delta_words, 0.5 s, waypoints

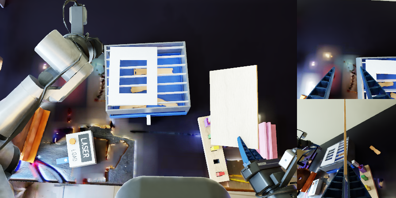R 243 909 119, -38 34 86, 81 57 14, 4. L -184 963 411, -2 85 52, 100 0 5, 55. Camera 1142, 0 97 25, 100 0 0

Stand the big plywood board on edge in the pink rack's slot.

R right 137 down 11 near 48 tipnear 6 cw 6 tipright 26 close 4 L right 0 open 1
